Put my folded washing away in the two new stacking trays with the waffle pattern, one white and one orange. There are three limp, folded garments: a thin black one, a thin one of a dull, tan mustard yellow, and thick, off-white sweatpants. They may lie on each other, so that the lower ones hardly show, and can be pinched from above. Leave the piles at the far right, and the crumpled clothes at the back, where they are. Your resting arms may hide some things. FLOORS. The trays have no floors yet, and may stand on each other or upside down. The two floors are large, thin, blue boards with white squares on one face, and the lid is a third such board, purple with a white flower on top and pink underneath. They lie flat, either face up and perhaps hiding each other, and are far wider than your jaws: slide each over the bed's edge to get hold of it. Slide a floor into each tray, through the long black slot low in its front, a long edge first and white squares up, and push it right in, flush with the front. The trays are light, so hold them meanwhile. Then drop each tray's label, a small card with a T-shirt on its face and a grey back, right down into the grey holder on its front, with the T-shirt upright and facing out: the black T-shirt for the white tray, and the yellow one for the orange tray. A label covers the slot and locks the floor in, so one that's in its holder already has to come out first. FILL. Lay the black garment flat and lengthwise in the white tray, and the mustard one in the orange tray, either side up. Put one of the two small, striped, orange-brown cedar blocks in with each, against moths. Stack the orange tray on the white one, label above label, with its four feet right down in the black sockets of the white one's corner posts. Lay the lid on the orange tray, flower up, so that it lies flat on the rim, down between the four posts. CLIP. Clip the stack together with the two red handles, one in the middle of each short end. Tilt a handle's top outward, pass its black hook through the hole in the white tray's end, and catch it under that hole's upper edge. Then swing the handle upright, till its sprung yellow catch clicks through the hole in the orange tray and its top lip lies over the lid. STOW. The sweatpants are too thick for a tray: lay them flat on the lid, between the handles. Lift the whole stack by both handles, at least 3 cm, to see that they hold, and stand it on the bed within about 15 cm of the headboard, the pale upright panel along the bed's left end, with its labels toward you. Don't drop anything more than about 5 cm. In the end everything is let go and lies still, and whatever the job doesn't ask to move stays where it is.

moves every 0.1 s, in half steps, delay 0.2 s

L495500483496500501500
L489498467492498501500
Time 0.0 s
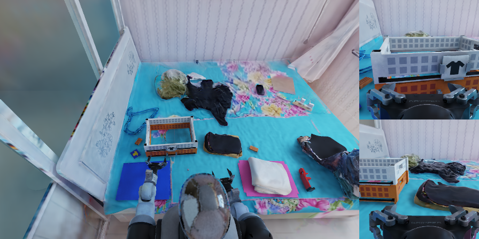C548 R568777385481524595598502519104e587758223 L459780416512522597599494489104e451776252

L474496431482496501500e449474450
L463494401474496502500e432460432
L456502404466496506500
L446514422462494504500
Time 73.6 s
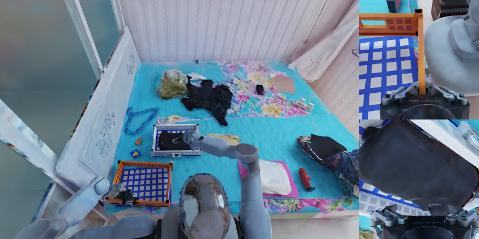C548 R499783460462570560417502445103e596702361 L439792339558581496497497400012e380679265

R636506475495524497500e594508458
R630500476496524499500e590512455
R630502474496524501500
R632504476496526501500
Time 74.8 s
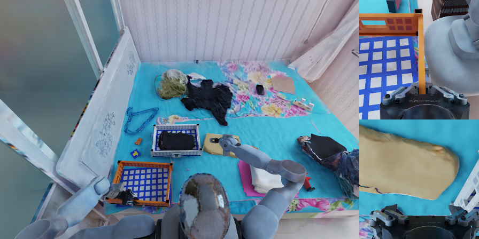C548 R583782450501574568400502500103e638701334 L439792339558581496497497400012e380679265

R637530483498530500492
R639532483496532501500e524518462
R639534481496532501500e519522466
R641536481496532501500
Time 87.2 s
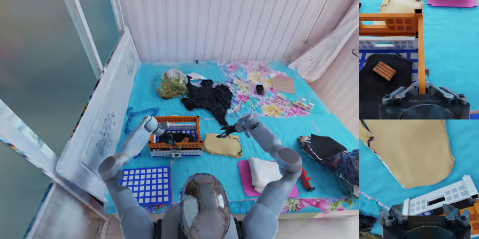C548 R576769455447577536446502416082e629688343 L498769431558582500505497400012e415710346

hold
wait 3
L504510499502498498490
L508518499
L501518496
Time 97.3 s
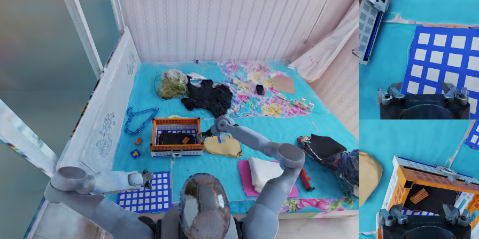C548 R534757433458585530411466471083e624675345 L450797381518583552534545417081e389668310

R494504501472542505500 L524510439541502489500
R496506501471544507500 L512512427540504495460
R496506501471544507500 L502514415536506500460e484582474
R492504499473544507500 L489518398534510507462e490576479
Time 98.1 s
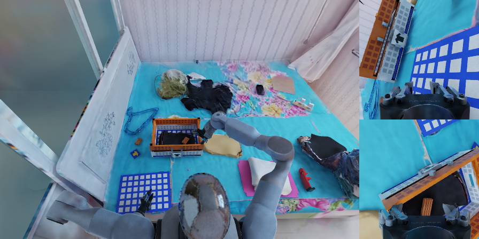C548 R529759430463591516421460546083e614671351 L454793351529537588522587457033e381698299

R490506500471544507500e490528514 L465522362527518528500e483548385
R487506496469544509500 L447532399525518518500
R489504498471544509500 L440540429528526510500e492522392
R489506498471544509500 L436554468523528502500e500526427
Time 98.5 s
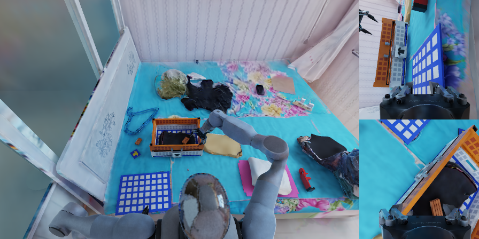C548 R527760429461592507444470577083e612674354 L452795327538522590506596474033e381710289

R489506496471542509500 L439558496518528497500e506532450
R489506498471542507460 L453546510510516500500
R489506498471542507460 L478528512506508499500
R489506498477534506468e499528506 L492512503
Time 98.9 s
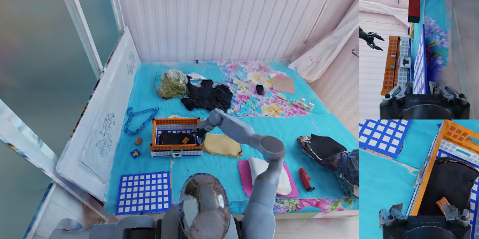C548 R525761428457590501474487596072e610678355 L442804324553510584503599486033e381715277

R493506497481528505487e503526504 L494506503
R493502497487520506500
R498502500492512503500
R498500500496506501500 Le500498488
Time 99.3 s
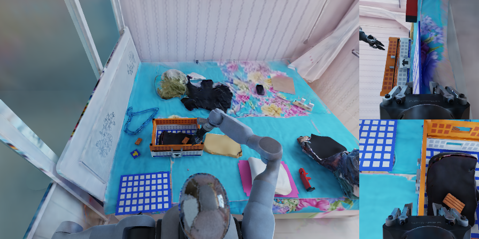C548 R523762428453588497495500600041e609681356 L441806324555509583504599487033e381717276

Le500498488
R496500501
hold
hold
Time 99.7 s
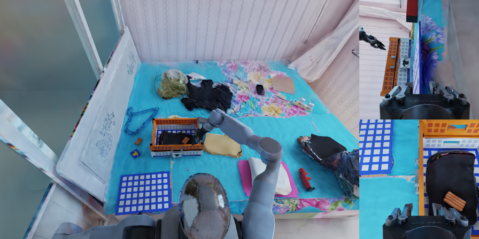C548 R523762428453588497497502600041e610682356 L441806324555509583504599487033e381717275

hold
hold
hold
hold
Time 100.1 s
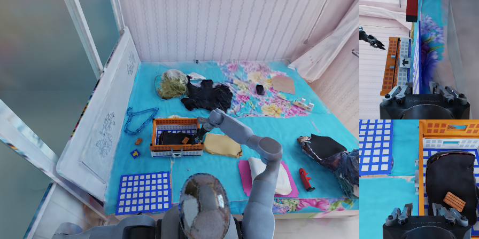C548 R523762428453588497497502600041e609682356 L441806325555509583504599487033e381717275

hold
R496518499 L510500513
R491536497 L521500527
R491548495 L527494538
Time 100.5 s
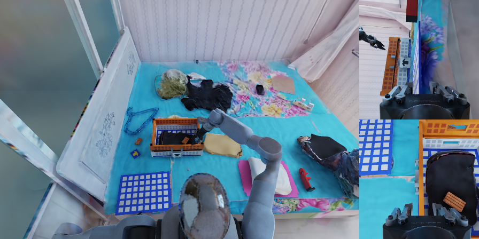C548 R523762428453588497498502600041e609683356 L441806325555510583504599486033e381717275

R491546497 L526494536
R496530499 L516494524
R498526498 L508486511e498490488
R498524500 L503480504e496482487
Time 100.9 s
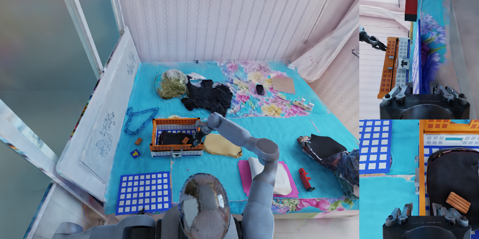C548 R521771427453588497497503600041e608686357 L445806331555509583504599486033e381717275

R498528498 L494478501
R498522500 L490482502
R502512500500500500460 L492484501
R502504500500500500460 L494482501
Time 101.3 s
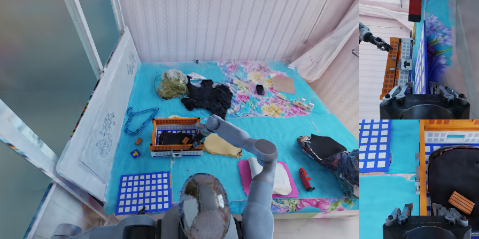C548 R520775427453588497497502600041e607688358 L447803331555508583505599487033e381715274

R502502502500500500472 L494482501
R504502499500500500488 L494482501
R504502499500500500488e498486500 L494484501
R502502500500500500488e496486501 L492490501500500502467
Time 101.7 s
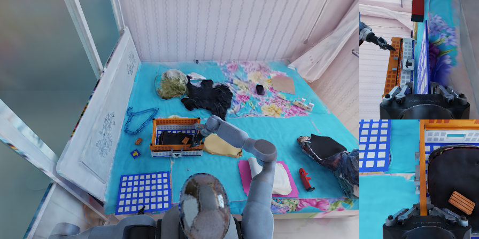C548 R520775427453588497497502600012e607689358 L447800332555508583505599487033e380712274

L492494499500500502467
L494496499500500502479
L494496499
L494496499
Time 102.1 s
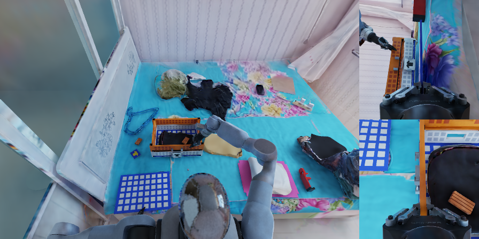C548 R520775427452588497497502600012e607687358 L447799332555509583505599487005e380711274

L494496501
L494498501
hold
hold
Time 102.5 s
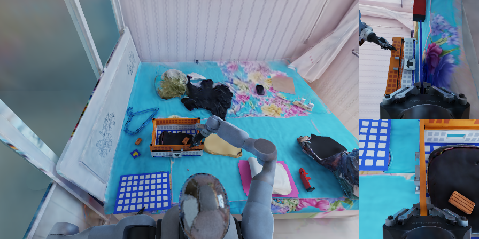C548 R520775427452588497497502600012e607687358 L446799332555509583504599486005e380709274

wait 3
L500482500
L502462500
L535436514
L567420527502502500496
L599420544508504497496
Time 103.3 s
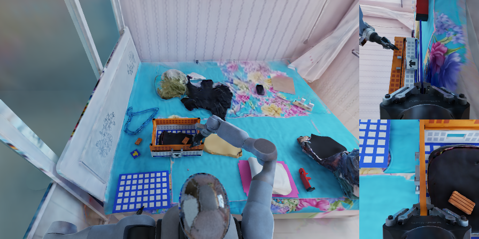C548 R520775427452588497497502600012e607687358 L449791333555510583503599486005e379705275

L610434555508504497496
L622460561508504497496
L632480561509504494496
L634488561509504494496
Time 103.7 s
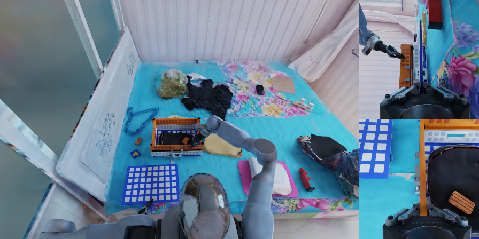C548 R520775427452588497497502600012e607687358 L467782342557508582501599489005e379705276

L630490562510504496496
L610488553507502495496e530594497
L590488544505502495496e529582493
L557494527
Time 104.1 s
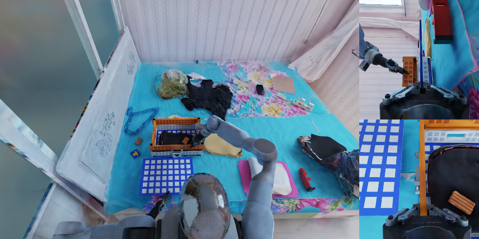C548 R520775427452588497497502600012e607687358 L492781353559503580502600495005e383720277

L539494518504500497496
L522496509
L513494506
L507496503
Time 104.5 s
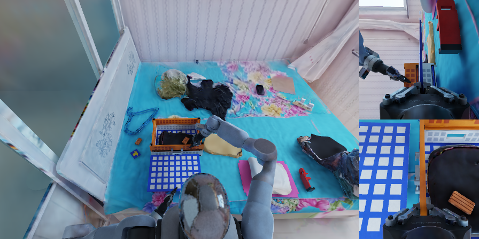C548 R520775427452588497497502600012e607687358 L499781356559502580502600496005e386729277

L509494503
L509494503
L509494503
L504496501
hold
